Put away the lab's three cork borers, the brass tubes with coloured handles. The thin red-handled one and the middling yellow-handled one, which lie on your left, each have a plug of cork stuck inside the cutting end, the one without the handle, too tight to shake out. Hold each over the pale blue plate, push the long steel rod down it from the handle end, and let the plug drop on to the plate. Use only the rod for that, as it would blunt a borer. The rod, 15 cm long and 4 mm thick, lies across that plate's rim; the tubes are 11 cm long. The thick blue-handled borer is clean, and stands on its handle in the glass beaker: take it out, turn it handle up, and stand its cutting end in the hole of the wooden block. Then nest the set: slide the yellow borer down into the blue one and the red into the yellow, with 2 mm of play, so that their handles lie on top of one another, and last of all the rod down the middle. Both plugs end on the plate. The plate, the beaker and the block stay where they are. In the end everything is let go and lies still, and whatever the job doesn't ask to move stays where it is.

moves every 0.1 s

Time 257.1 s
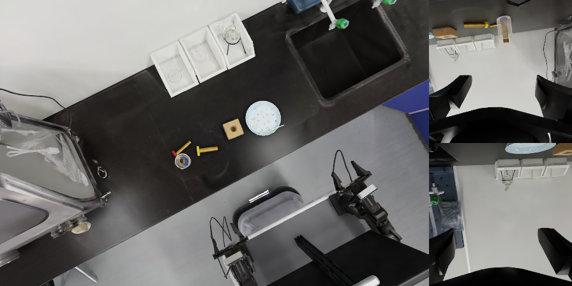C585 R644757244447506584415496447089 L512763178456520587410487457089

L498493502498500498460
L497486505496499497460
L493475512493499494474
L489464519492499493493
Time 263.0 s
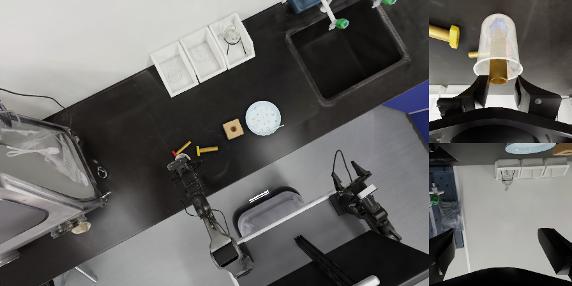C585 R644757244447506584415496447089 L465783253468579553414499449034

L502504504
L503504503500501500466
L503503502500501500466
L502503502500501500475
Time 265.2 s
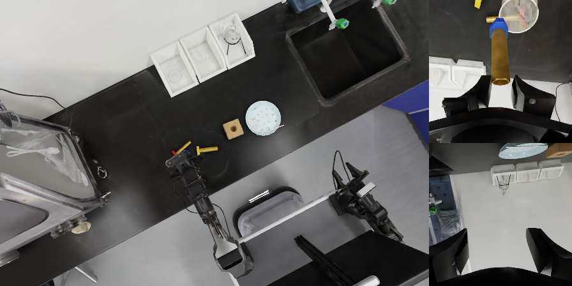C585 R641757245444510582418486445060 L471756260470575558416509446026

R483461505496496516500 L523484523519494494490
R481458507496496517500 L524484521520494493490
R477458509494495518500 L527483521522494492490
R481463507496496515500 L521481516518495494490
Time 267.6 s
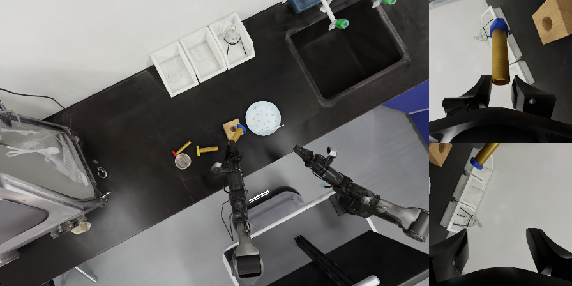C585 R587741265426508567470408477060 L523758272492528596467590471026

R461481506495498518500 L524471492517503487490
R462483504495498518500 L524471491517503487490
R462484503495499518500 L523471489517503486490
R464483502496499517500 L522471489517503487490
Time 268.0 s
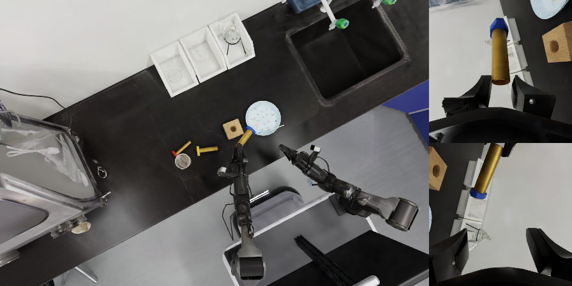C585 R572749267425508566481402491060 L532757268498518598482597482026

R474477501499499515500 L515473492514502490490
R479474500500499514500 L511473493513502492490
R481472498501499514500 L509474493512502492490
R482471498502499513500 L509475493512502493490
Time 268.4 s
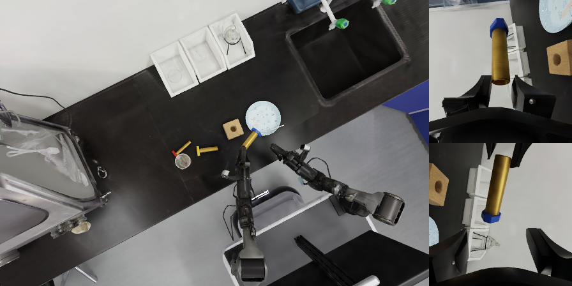C585 R566754268425508566488401498060 L536755266501513599491599487026

R484470498502499512500 L509476494511502494490
R487467498503499512500 L508476495511501495490
R489465498504499512500 L506476495510501496490
R490463498504499511500 L505477496510501496490
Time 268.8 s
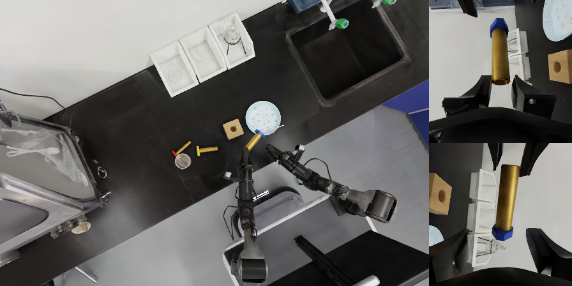C585 R562758267425508566491400502060 L539754264503510599495599491026

R490462498504498511500 L503477496510501496490
R490462498504498511500 L503478497510501496490
R490463497504498511500 L504478497509501496490
R492460497506498510500 L503478498509500497490
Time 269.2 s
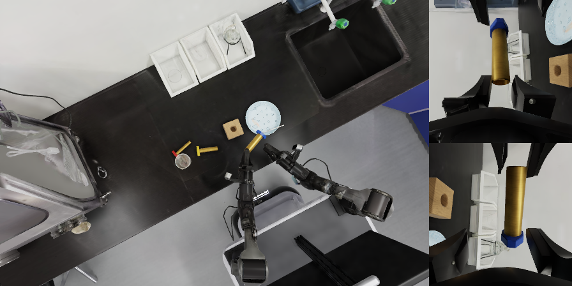C585 R560759268425508566493400505060 L540754263504508600499600492026

R494458497507499509500 L502479498508500498490
R495456497507499509500 L500479499508500499490
R496456497507499509500 L498480499508500499490
R496456498507499509500 L498480499508499499490
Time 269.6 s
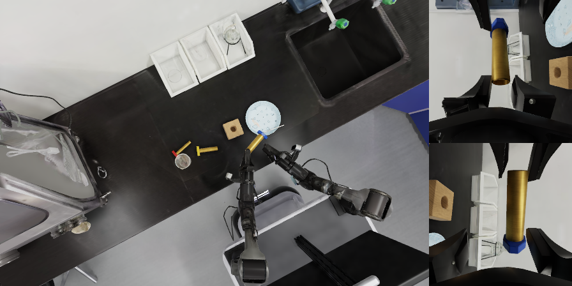C585 R559759267425508566495400505060 L541753263505507600499600494026

R497456498507498508500 L498480500508499499490
R498461497507498507500 L498483500506500500490
R499472497505499505500 L498488500504500500490
R500486499503499502500 L499493500
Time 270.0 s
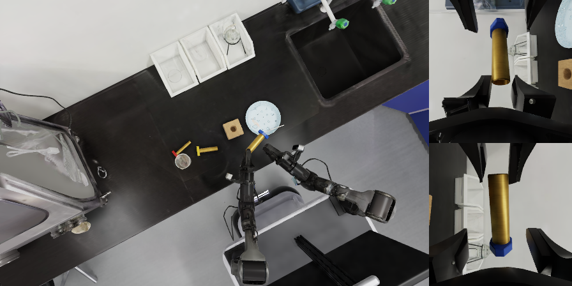C585 R558750267424499565501400500060 L541749263505501600500600499026

R500496499 L500497501
hold
hold
hold
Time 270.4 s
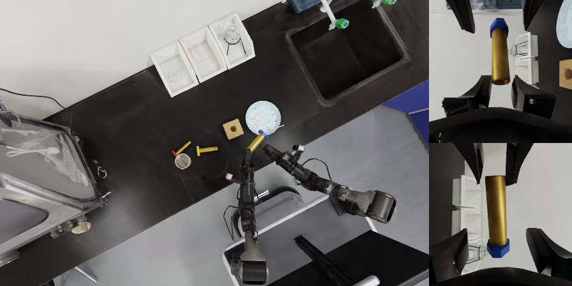C585 R558749267423498564501400499060 L541749263505501600500600499026

hold
hold
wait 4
R496500506
R491500512
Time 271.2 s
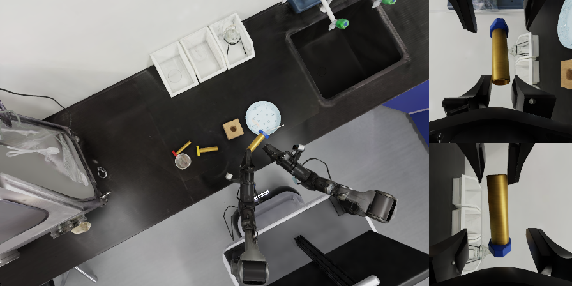C585 R558748268424498564501400499060 L541748263505500600500600500026

R487499516500501500500
R486502516
R488504514
R490504512
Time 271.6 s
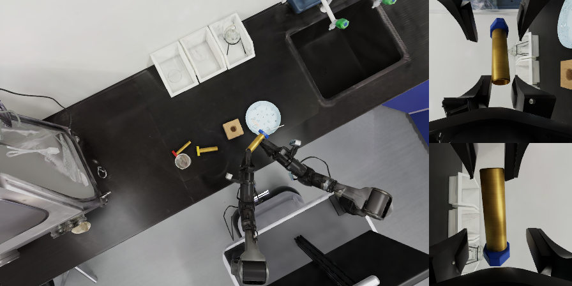C585 R554748273424498565502400499060 L541748263505500600500600500026

R491502510
R492502508
R493501508
R493501508
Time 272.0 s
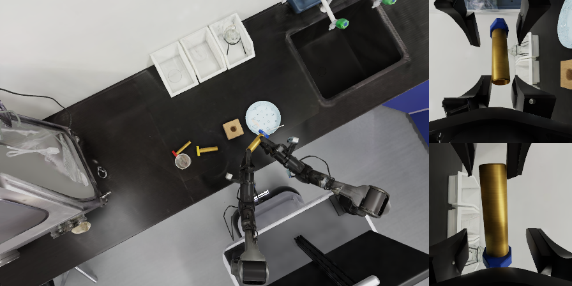C585 R552748275424498565501400499060 L541748263505500600500600500026

R493501507
R495501505500500500460
R497501503500500501460
R498501501500500501460
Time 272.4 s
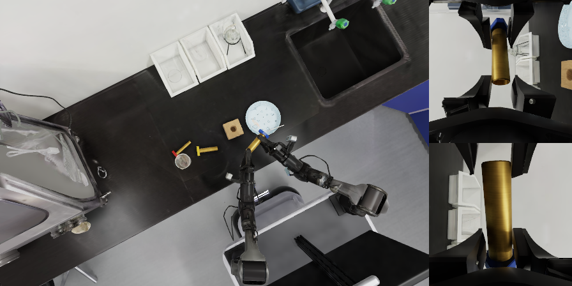C585 R551749277424499565500400499026 L541748263505500600500600500026

R498499501500500501473
R499498501500500501474
R499498501500500501474
R499498501499501501474
R499498500
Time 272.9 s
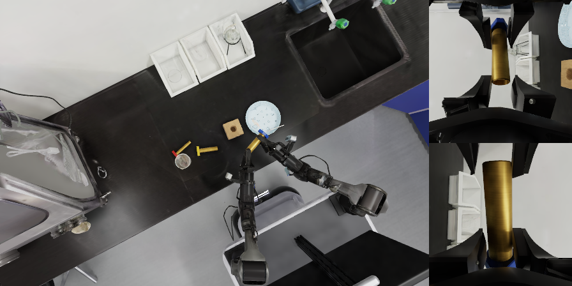C585 R551749277424499565500400499026 L541748263505500600500600500026

hold
hold
hold
hold
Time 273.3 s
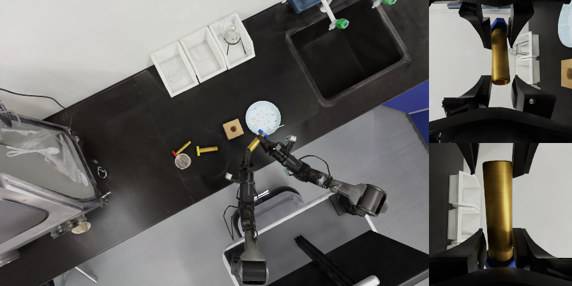C585 R550749277424499565500400499026 L541748263505500600500600500026

hold
hold
hold
L500500500500500500529
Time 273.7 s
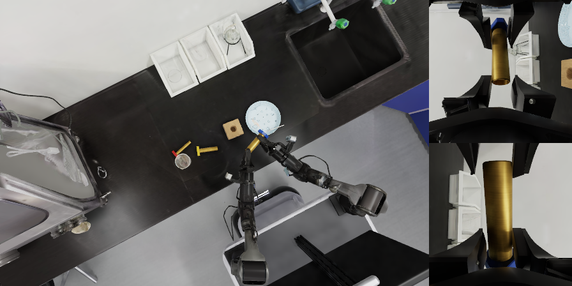C585 R550749277424499565500400499026 L541748263505500600500600500028

L500500500500500500529
L500501500500500500524
R500498500 L500502500499500500505
R499498499
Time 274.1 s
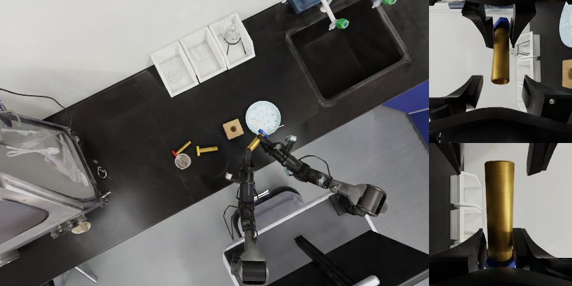C585 R551749277425500566502400501025 L541748263505499600500600501054

R500498499 L500502500
R500498500 L500502500
L497503492
L494504485
L489507475498499500500
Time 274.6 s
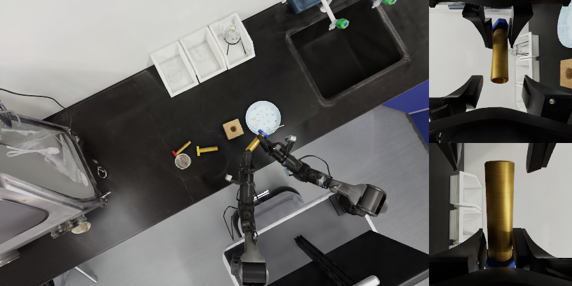C585 R550749277424500565501400500025 L540748261505500600500600500054

L486507470497499501500
R497500503504499498490 L482514484492497502500
R494501506507499496490 L480520501488497502500
R491503510511499493490 L479529517484496503500
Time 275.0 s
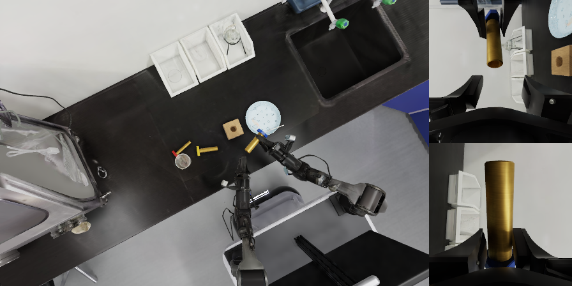C585 R549749278423499564498400495025 L535751257502507600499600493054

R489506511512499491490 L478532526482495503500
R490506511512499491490 L481532526482496503500
R490506511512499491490 L479536525481496503500
R489507512513499490490 L477537524480495503500
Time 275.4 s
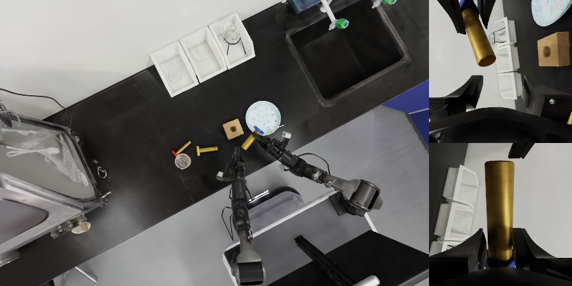C585 R546751281422497563489403481025 L529759266498524597497597476054

R491507511511500491490 L480533520482496503500
R491508512512500490490 L477534517481496503482
R490509513513500489490 L474535516479495502482
R493507511511500491490 L478530512483496502491
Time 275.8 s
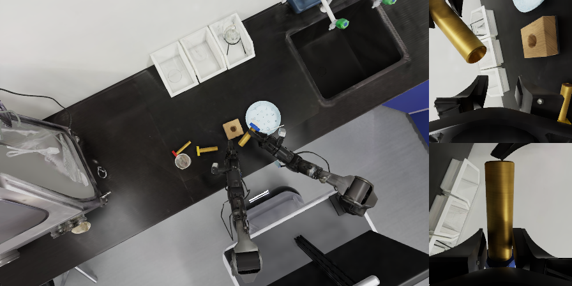C585 R542753285421496561478408466025 L522768272492542590497591458037

R493508512512499490490 L476531509481496502500
R492508514513499490490 L473533508479495502500
R494505511510500492490 L479526504483496501500
R494506512511500491490 L477527500481495501500
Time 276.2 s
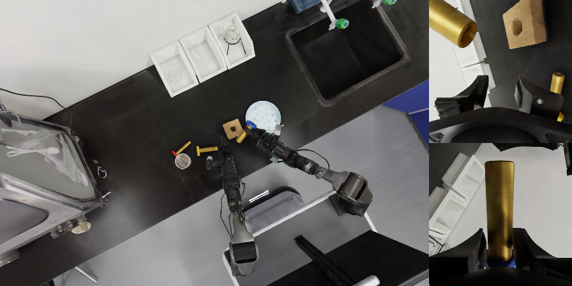C585 R540757289419497559469417454025 L515776276488557581497582442037

R493507514513500490490 L473528498479495501500
R492508517517500488490 L468527495476494501500
R492510519518500488490 L466525490474494501500
R493510519518500488490 L466522484473493499500
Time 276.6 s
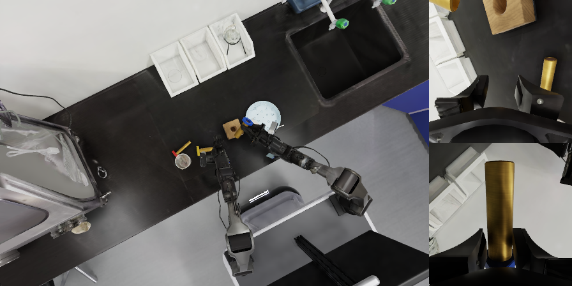C585 R537761293418497557461430440025 L506783278483571569499570428037

R494509518517500488490 L468519479473492498500
R495508518517500488490 L472523473473492497500
R496507518517500488490 L476526469473493497500
R498501514512501493490 L484521473479496498500
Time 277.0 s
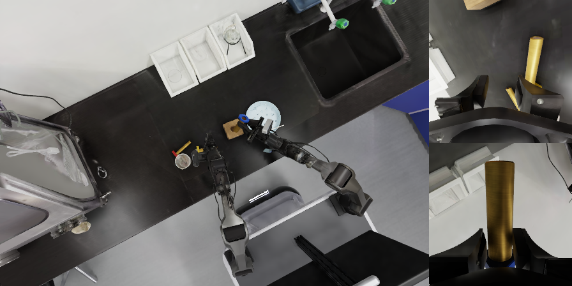C585 R534767299416499554453453426025 L496789274479586547507549413037

R499500510509501495490 L489521473480497498500
R499499508506501497490 L491519474482497498500
R499498507505501498490 L492518473482497497500
R500497507504502499490 L493517473483497497500
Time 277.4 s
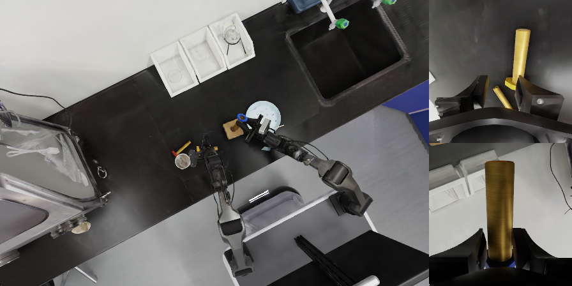C585 R533771300415500553451463421025 L493795271480591535511538408037

R501495507503502500490 L495513475486498498500
R501495505 L497507478489498499500
R501494503 L499503481491499499500
R500494502500502502490 L499501482492499499500
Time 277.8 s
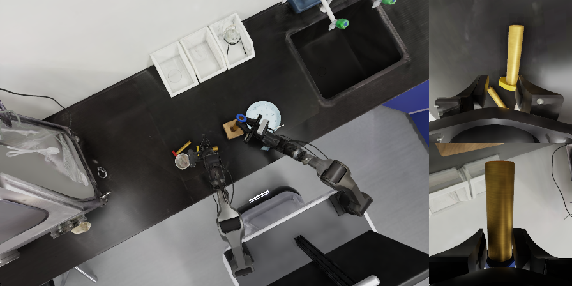C585 R533774301415501553450466420025 L492797269480593531512534407037

R500493501500502503490 L499501482492499499500
R499493501500502503490 L500501482492499499500
R498492500500501504490 L501501482492499499500
R499488500500501505490 L500501485493499499500
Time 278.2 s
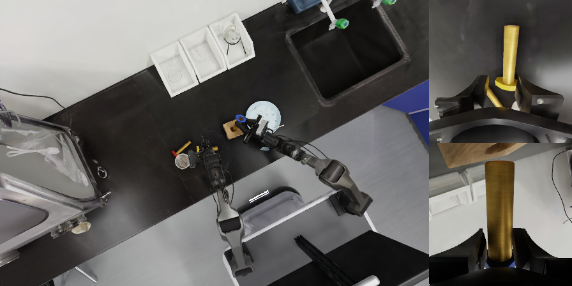C585 R533777301415502552450468419025 L492798267481594528512530406037

R499485500499502505490 L500500489495499500500
R500483501499502505490 L499498493497500500500
R500484501499502505490 L499498496
R500483501499502505490 L500497498
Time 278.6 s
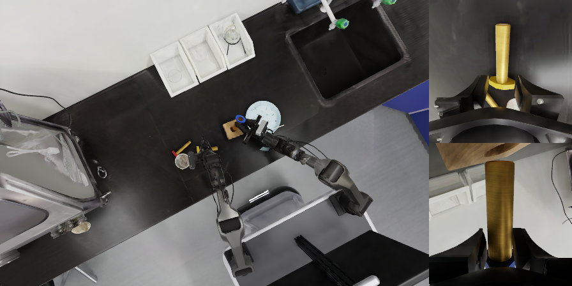C585 R533778300415502552450468419025 L492798265481595524513527405037

R500483501499502505490 L500498499
R500485501499501504490
R500486501500501503490
R500489500
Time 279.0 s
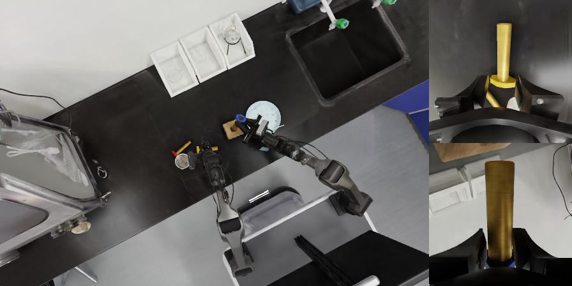C585 R532775301415500553450467420025 L492797265481595525513528405037

R500494500
hold
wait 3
R499503498500499498490 L499505502499500500500
R498505496501499497490 L497511503498500500500
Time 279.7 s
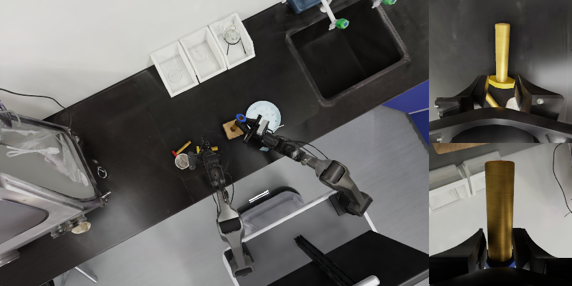C585 R532774301416498554450466421025 L492798265481595524513527405037

R497508494502499496490 L496519505497500500500
R496511491504499494490 L495526505495500499500
R496514491507500492490 L495527504495500499500
R497516492508501491490 L496524502496500499500
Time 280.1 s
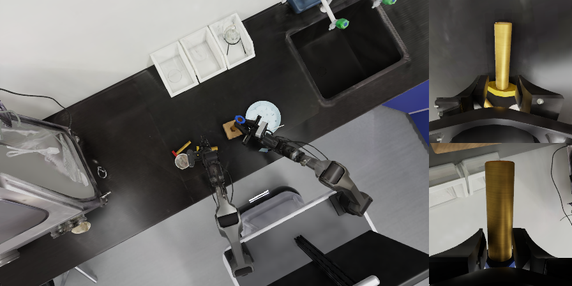C585 R531774299415499553449473418025 L490804266481596521513523404037

R497518492509501491490 L497519502
R497520493509501491490 L498515503
R497521493510501490490 L499510503
R497521494510501490490 L499508502
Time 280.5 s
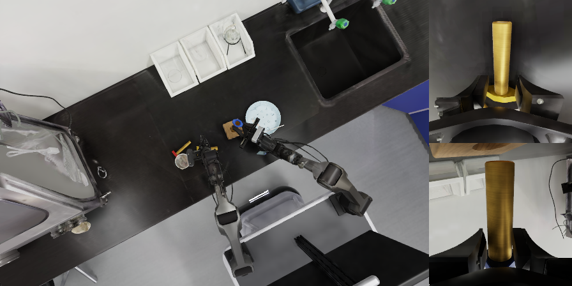C585 R529776296415499553448484416025 L490807267482596520513522403037

R499517496507501493490 L499508501
R498516497506501494490 L499508501500500500463
R497515498506501494490 L499508501500500500463
R498514498505500495490 L500507501500500500478
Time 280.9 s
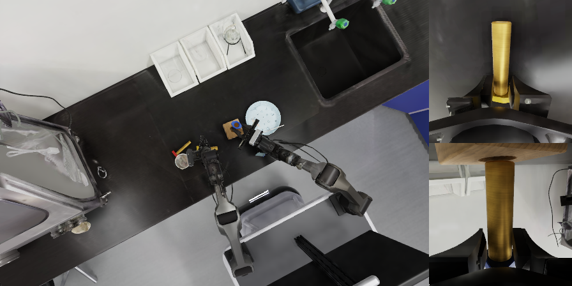C585 R529779295416501554446494416025 L490807267482596520513523403020

R497514498505500496490 L500507500499500500481
R496513499504500496490 L500506500499500500481
R496512500504500496490 L500506500499499500481
R497510499502500497490 L500506499
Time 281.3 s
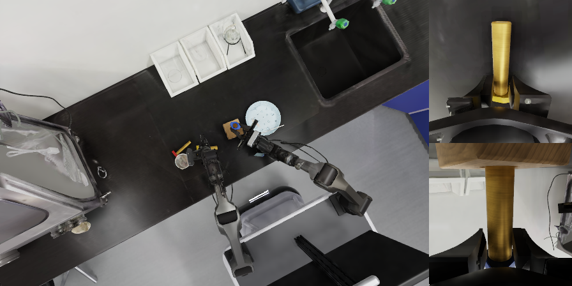C585 R527780295416500554446500416025 L490807268481596521513523404020

R499510499 L500505498
R499510499 L500505498
R500510499 L500505498
R500510499 L500505498
R500510499 L500505498
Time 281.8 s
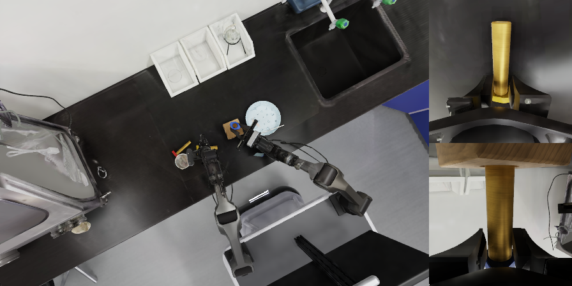C585 R527780295416500554446501416025 L490807268481596521512524404020

R500509499 L500505498
R500509499 L500505498
R500509500 L501505497
R501508500 L500505497
R501508500 L500505497
